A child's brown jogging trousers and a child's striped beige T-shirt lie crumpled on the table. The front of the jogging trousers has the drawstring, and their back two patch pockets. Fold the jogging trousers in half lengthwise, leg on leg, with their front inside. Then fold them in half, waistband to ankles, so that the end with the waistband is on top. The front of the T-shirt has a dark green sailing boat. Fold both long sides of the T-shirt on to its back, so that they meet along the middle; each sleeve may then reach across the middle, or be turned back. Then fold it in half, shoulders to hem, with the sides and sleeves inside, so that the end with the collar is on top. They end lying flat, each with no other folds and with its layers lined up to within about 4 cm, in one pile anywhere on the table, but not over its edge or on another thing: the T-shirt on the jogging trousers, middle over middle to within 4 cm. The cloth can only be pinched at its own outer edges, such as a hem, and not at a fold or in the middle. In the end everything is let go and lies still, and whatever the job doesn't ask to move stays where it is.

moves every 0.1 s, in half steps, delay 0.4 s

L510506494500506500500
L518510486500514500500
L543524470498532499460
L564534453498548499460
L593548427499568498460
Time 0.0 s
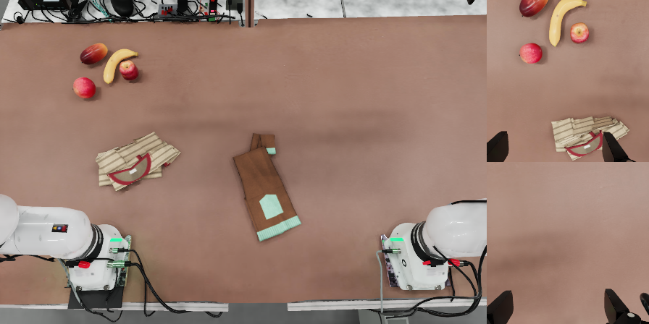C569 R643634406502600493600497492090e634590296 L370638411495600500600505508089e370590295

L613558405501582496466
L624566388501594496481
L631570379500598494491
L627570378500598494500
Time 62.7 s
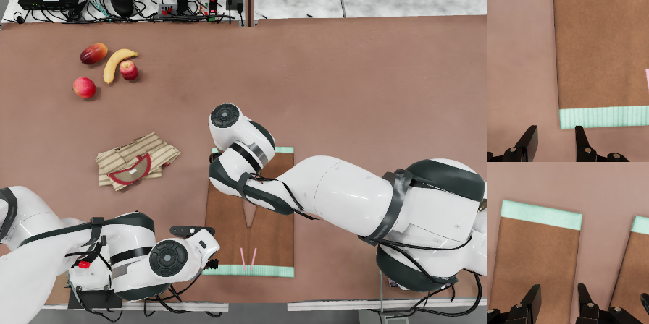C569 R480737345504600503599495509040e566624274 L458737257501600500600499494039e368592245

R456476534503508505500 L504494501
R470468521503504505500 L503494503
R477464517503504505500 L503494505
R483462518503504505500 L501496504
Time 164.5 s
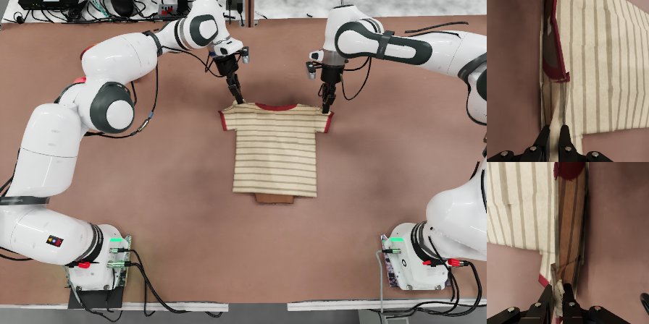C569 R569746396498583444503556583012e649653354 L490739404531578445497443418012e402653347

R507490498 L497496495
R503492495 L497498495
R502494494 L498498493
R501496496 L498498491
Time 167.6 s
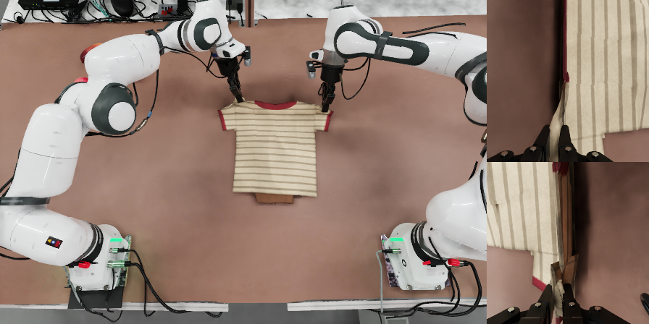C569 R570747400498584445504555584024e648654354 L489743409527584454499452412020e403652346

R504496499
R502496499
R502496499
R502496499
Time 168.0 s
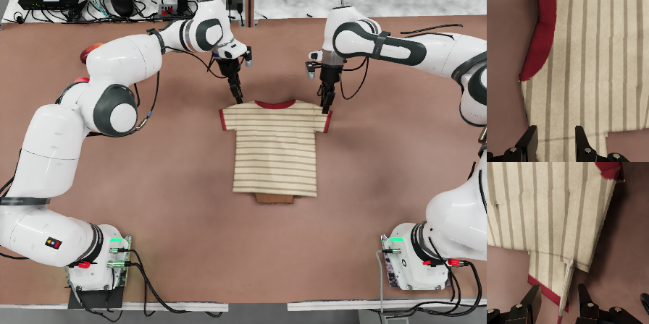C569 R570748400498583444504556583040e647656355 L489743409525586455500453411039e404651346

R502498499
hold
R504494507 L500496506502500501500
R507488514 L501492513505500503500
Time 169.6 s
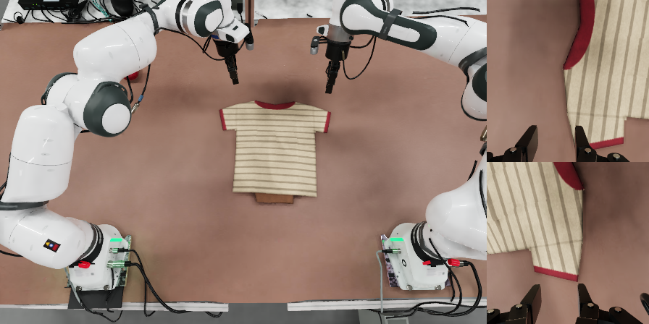C569 R567728412496589455532544584040e643647353 L482725421515596478515476404039e402633338

R348520423520578478500 L354448330506468508500
R347516427522578479500e405426467 L357448333507466506500
R348514434523578477500e384430462 L364448341507466504500
R351510438525578475500 L370448348509468504500
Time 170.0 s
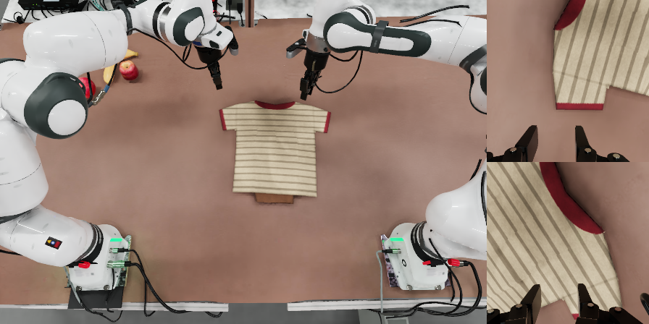C569 R543729401491594466562532571040e639639351 L464717406510598484529482406039e392609323

R350504442525578475500 L373448353509468504500
R346500448524578477500 L375446354512468503500
R355500460525574482500 L378444359512468503500
R364498475525568484500 L379444361512468501500
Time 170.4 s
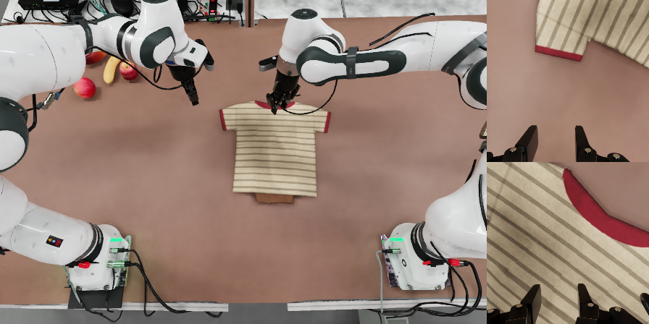C569 R517733388491597479587518546040e625633348 L445709385506599488543487411039e382593299

R392500493521556489500 L386446367512468501500
R418500506517544492500 L391448370510470503500
R456498519510530494500 L416458395508476500500
R480498528505520497500 L440466420507482498500
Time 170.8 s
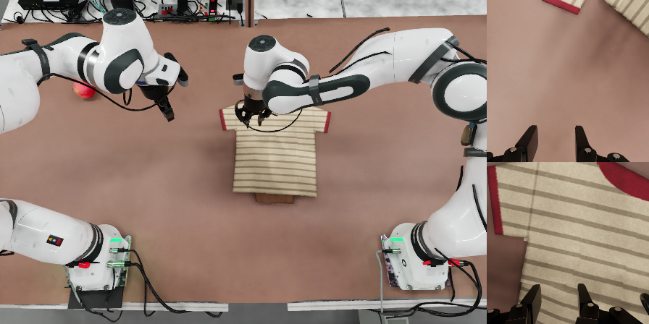C569 R495734376498600491599503515040e606630342 L427702366503600494556493418039e373588272

R492500529502514501500e485506494 L467480450503488495500
R495504526501512502500e490506497 L487490470500492494500
R494504517499510502500 L498496483497496495500
R487502509499508502500 L505496489497496495500
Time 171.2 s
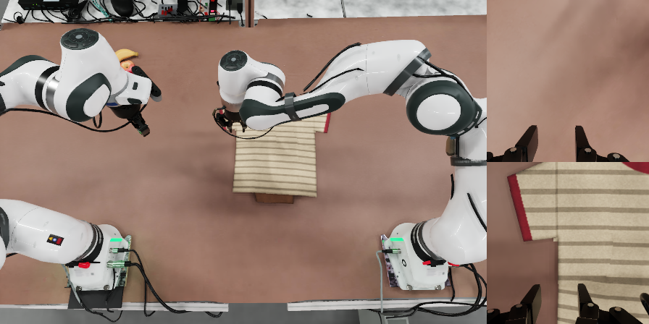C569 R485734373501600498600499501040e595631337 L412696352499600499566500425039e366591249

R484498504499508504500 L506496491497498495500
R485500500499506504500 L506494491497498495500
R490502499 L504494493
R496502499 L503494495
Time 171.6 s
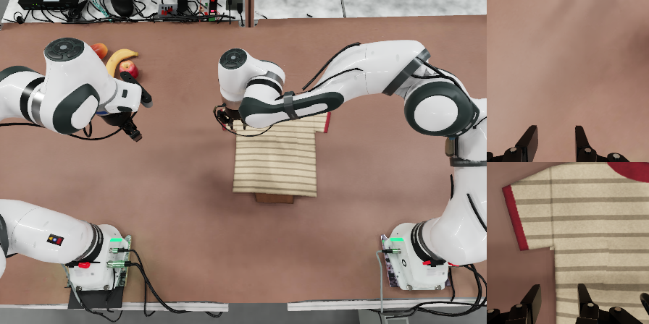C569 R486735376502600500600498498040e594632337 L410695349499600501567501426039e364594241

L502494499
L501494498
L500494500
L500496500
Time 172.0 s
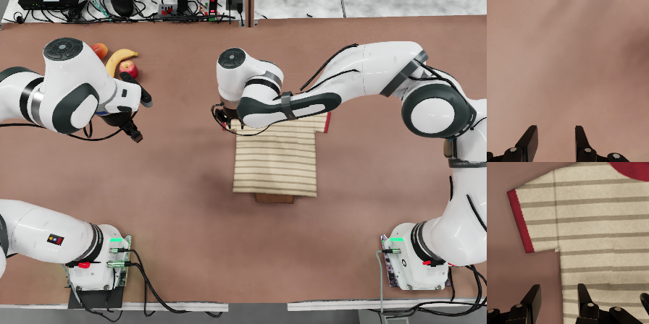C569 R484734376501600500600499496040e593632336 L411695348501600499569499427039e364594241

hold
hold
hold
hold
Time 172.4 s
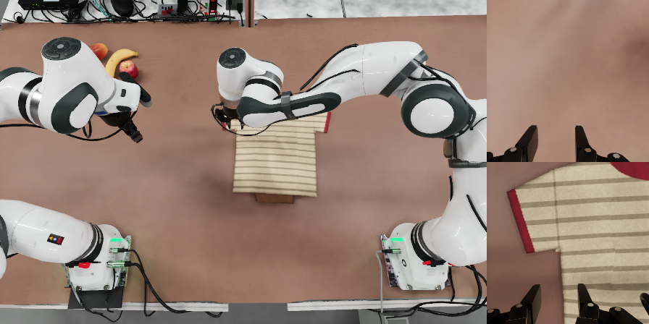C569 R484734376500600499600500495040e593632336 L411695348502600500568499427039e364595241

hold
R502510501
R504518501
R505542503498496499500
R507562506
R508580508501494498500
R508588510502492499500
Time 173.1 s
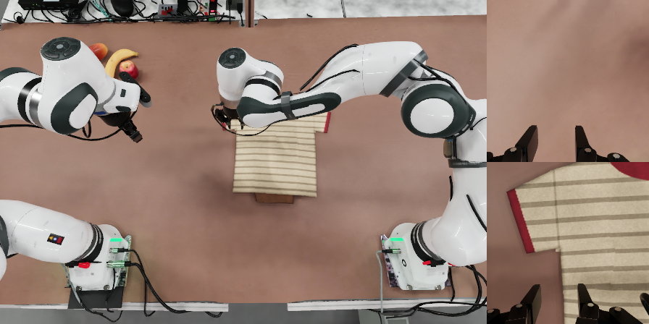C569 R484735376500600499600500495040e593633337 L411694348502600500568499427039e364595240

R504580509505490497500
R501568511507490498500
R499550510507492498500
R496538514507492498500
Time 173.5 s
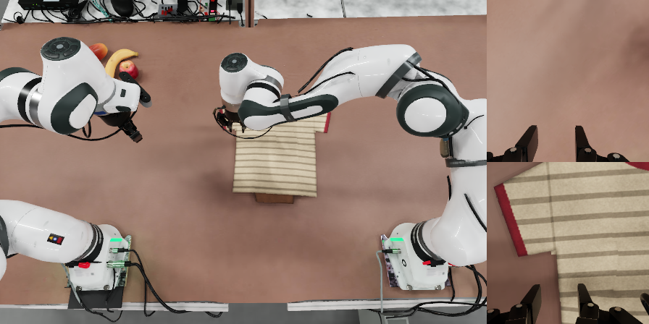C569 R485745376500600496600500494040e592636338 L411694348502600500568499427039e364595240

R496524515509492498500
R496518515509492498500
R498514514509492498500
R498512514509492498500
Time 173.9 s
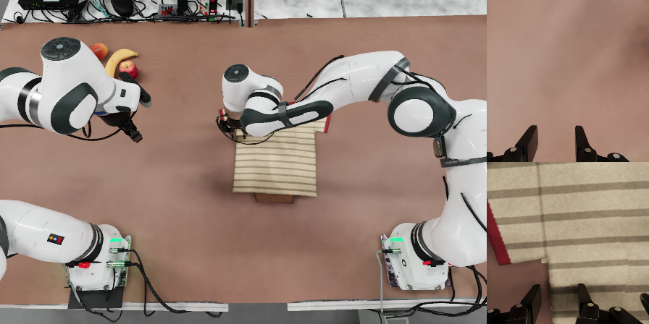C569 R486754375500600495600499495040e591641340 L411694348502600500568499427039e364595240

R498512514507492498500
R498512514507494498500
R498512514507494498460
R498512514507494498460
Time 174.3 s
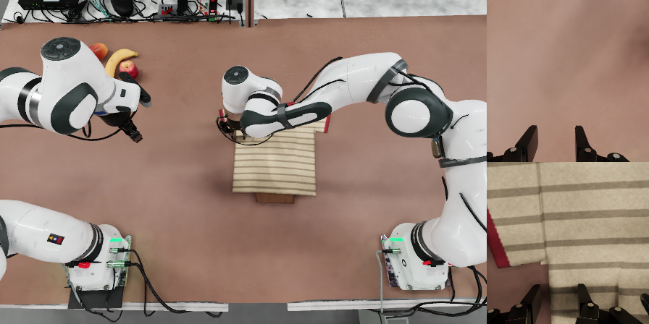C569 R486755376500600495600499496040e591642340 L411694348502600500568499427039e364595240

R498512514507494498462
R497516512506494500479
R500514508504494499488
R502514507504496499488
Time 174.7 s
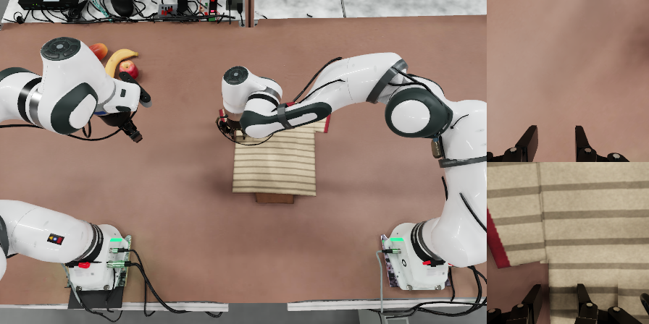C569 R486754376501600496600499496021e590642340 L411694348502600500568499427039e364595240

R502514507502496499488
R502514507
R502514507
R502514507
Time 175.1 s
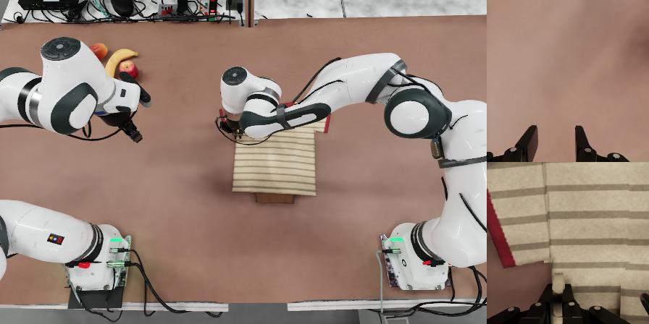C569 R485755377501600497600499497012e590642340 L411694348502600500568499427039e364595240

R502514507
R502514507
R502514507
R502514507
R502514507
R502514507
R502514507
R502514507
R502514507
R505508505
R505502505
R507488504
R507472504
R510456503
R512438501
R517422498502498501490
R526412494
R539410492501498504490
R552414484498498506490
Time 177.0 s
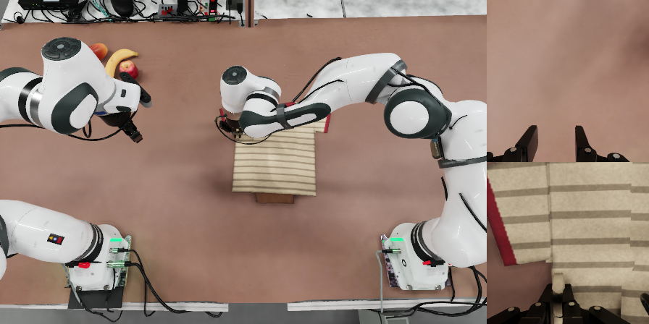C569 R484753377500600498600500497012e590641339 L411695348501600499568499427039e364595240

R563422481499498512490
R568428478497498518490
R574438476499496520490
R581444474499496520490
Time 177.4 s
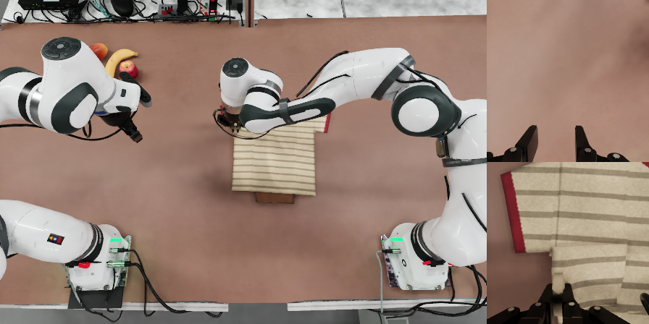C569 R484744379497600500600503497012e594636339 L411694348502600500568499427039e364595240

R588452471499498520490
R591458468498498522490
R595468469500498523490e596418463
R597476469500498523490e593424462
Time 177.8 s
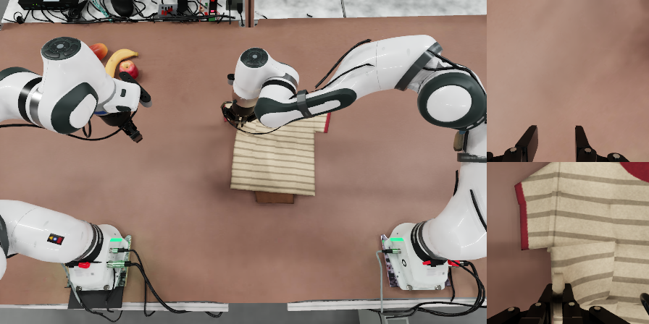C569 R489735380485599500599515498012e605628340 L411694348502600500568499427039e364595240

R599488470501498521490
R597494469501500519490
R593504468501500519490
R589512469501500521490
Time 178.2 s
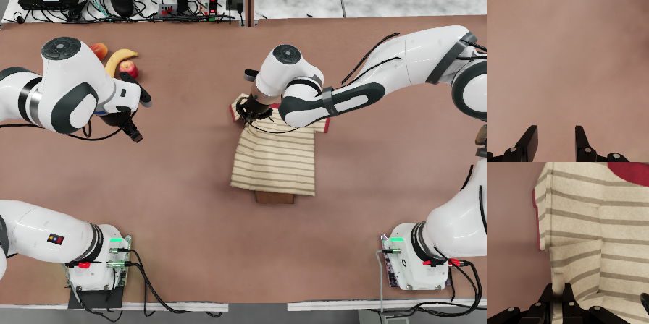C569 R497731380470595500595530498012e618621340 L411694348502600500568499427039e364595240

R582520470501500521490
R577524473501498519490
R565528471499498518490
R554532475499498518490
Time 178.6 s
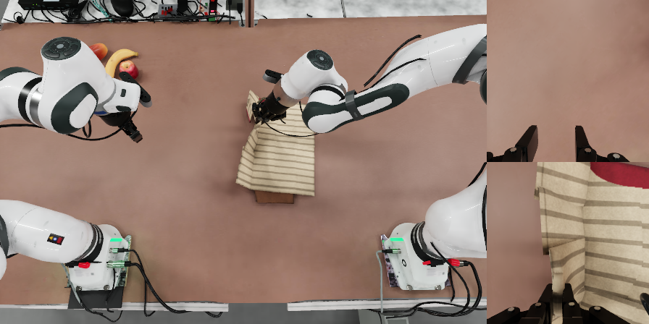C569 R507732379457590501590543498012e629618339 L411694348502600500568499427039e364595240

R541528478500498515490
R531524477499496512490
R520514478500496508490
R513504481
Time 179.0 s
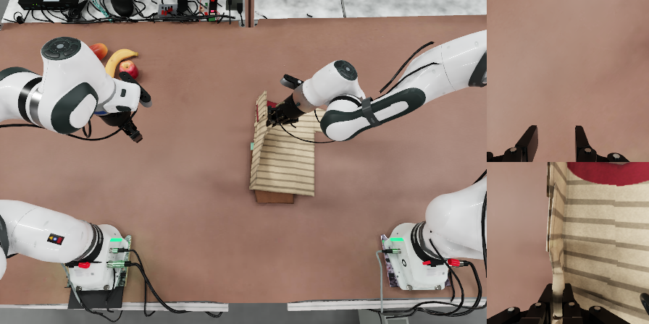C569 R516736378448585502585552498012e637619340 L411694348502600500568499427039e364595240

R513500483
R513498483
R515498483
R515498483
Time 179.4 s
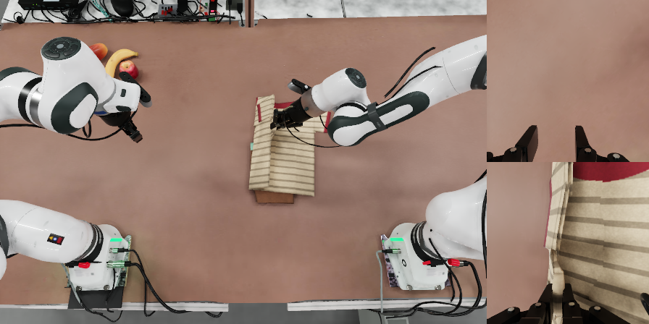C569 R518739378443582501582557498012e641622342 L411694348502600500568499427039e364595240

R515498483501498498522
R514496487501498498522
R508496492501500498522
R505496497501500498511
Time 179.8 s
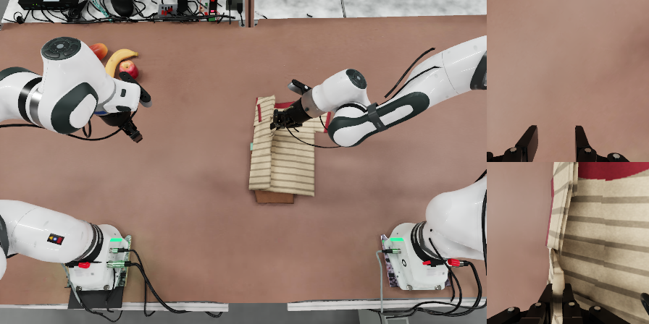C569 R518739377443582501582557499012e641622342 L411694348502600500568499427039e364595240

R504498501
R503498503
R503498503
R503498503
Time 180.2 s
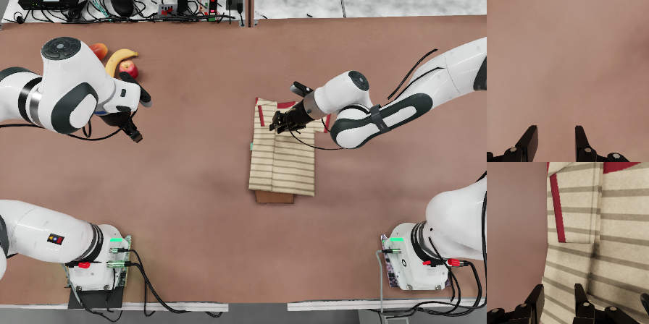C569 R520739375443582500582557499034e642622342 L411694348502600500568499427039e364595240

hold
hold
hold
R507496498
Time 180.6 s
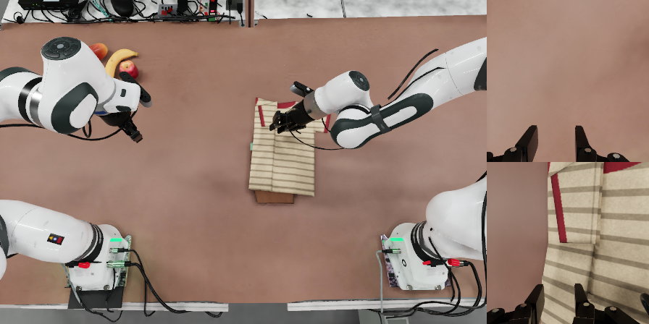C569 R520738376443582501582557499034e643622341 L411695348502600500568499427039e364595240

R513490497
R529472499498500493507
R544456499499500489507
R570448500499502473506
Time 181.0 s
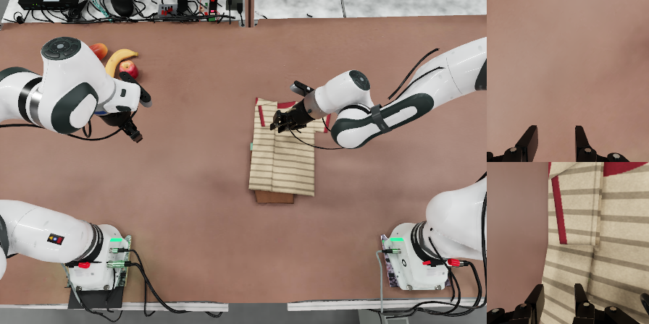C569 R520738376443582501582557500034e643621340 L411695348502600500568499427039e364595240

R593448499498502458500
R627472496499504442500
R650492496500504430500
R654510497500506430500
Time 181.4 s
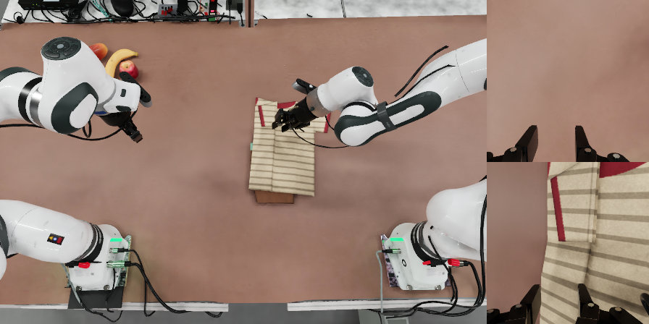C569 R524733375447585500585553500040e646617337 L411695348502600500568499427039e364595240

R647516499501506434500e429424415
R611512502500506451500e434444435
R579504506501506463500
R541498511503504480500
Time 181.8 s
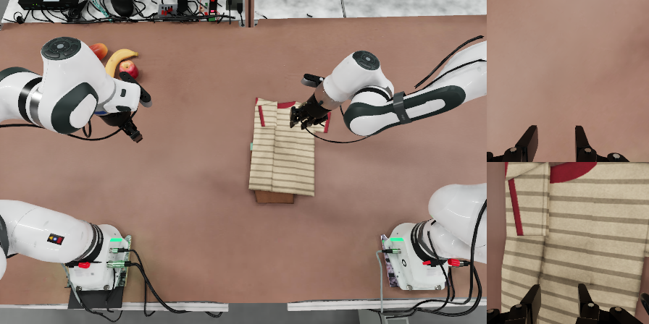C569 R545732374476597498597524501040e648607326 L411695348502600500568499427039e364595240

R510494511502504492500
R492494508
R483494508
R481494508
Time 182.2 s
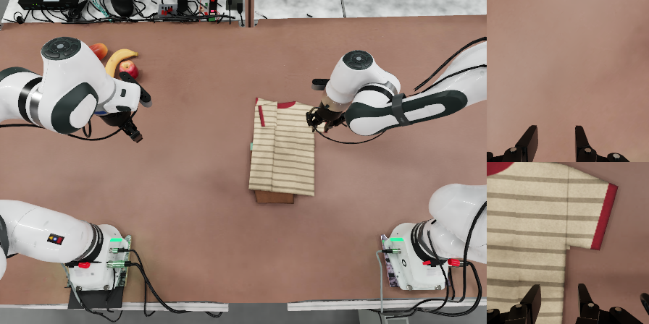C569 R562735373501600499600499500040e642600318 L411695348502600500568499427039e364595240

R480492507
R481490510
R482490512
R489492512
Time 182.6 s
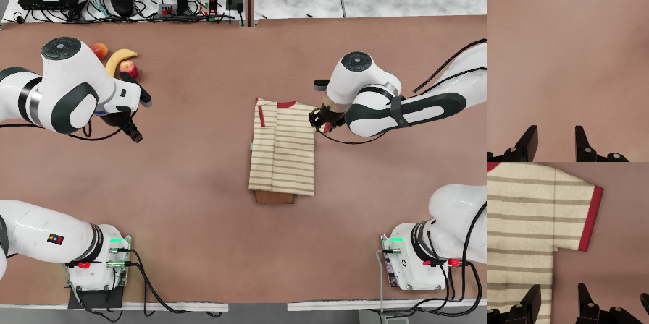C569 R563735373502600499600498500040e640599316 L411695348502600500568499427039e364595240

R496496507
hold
hold
hold
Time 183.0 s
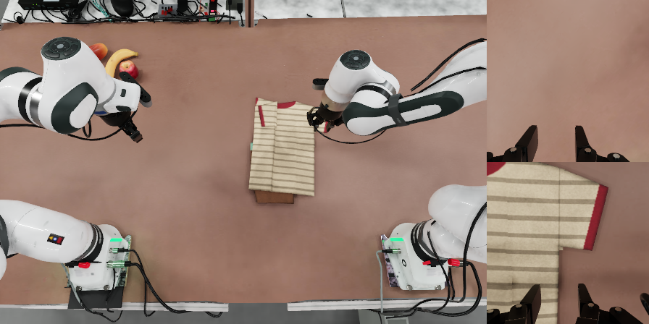C569 R561734374501600499600499498040e639599316 L411695348502600500568499427039e364595240

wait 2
R501508498
R500514500
R496532499500502500500
R492546500
R488562499500504500500
R484574500500506500500
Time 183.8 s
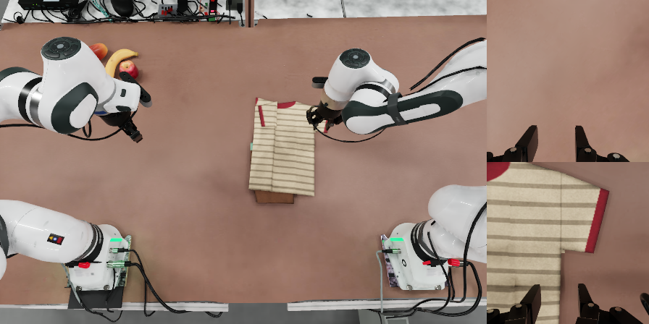C569 R561734375501600499600499498040e638599317 L411695348502600500568499427039e364595240

R478576496499508502500
R474578495497508503500
R474570495495506505500
R476562496495504505500
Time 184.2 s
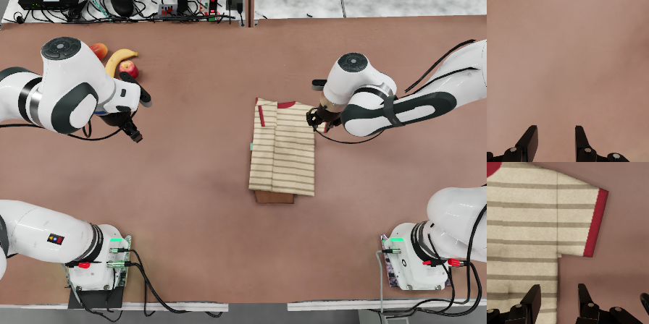C569 R562740375503600500600497497040e636601319 L411695348502600500568499427039e364595240

R480554497495504505500
R483550495
R483546494
R484544492
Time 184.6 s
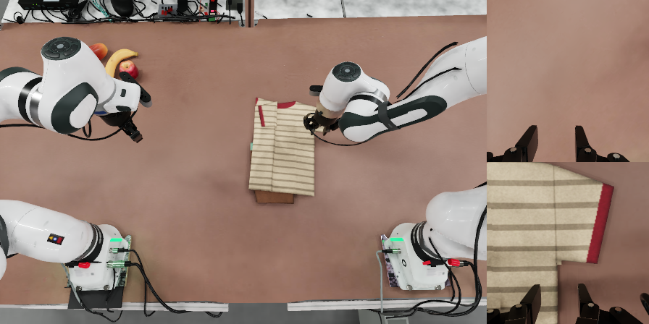C569 R561747375502600500600498494040e634604324 L411695348502600500568499427039e364595240

R484540492
R484536490
R484532490e499526529
R484528490
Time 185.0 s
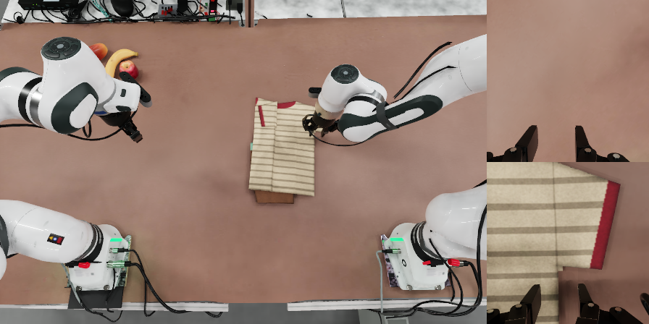C569 R560751376502600500600498493040e634606328 L411695348502600500568499427039e364595240

R486526490
R486524490
R488524489498502501460
R490522491498500501460
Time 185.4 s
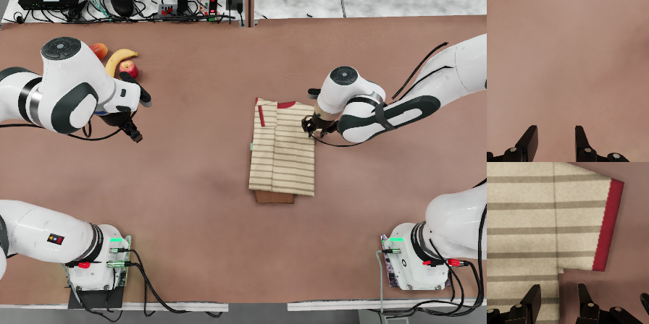C569 R560752376501600500600499493040e634607329 L411695348502600500568499427039e364595240

R491518494498500501462
R495512497498500501479
R498506499500500500488
R502506494498500499488
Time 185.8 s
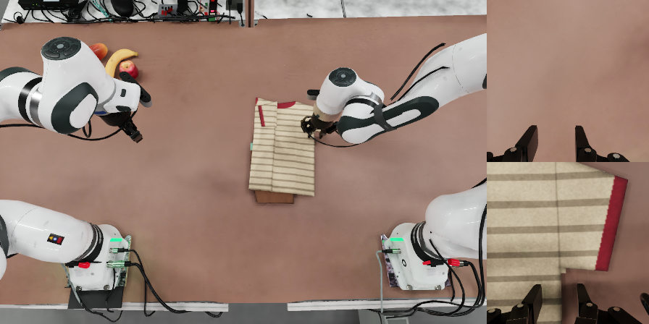C569 R559754375501600500600498493021e633608330 L411695348502600500568499427039e364595240

R504504491499500498488
R504504491
R504504491
R504504491
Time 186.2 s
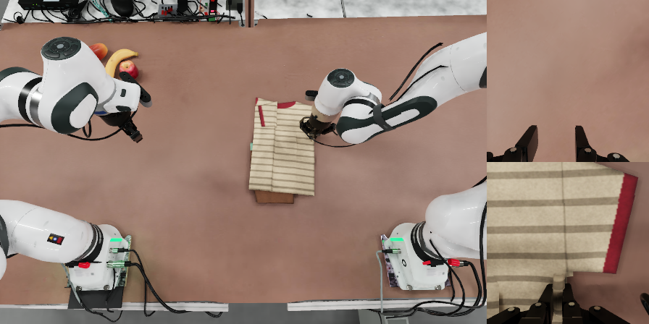C569 R558755376500600499600500493012e634610332 L411695348502600500568499427039e364595240

R504504491
R504504491
R504504491
R504504491
R504504491
R504504491
R504504491
R504504491
R506504491
R504500491
R504494493
R502480492
R500468494
R497448495
R498430499
R499418502
R505412505500498492490
R503414503502496486490
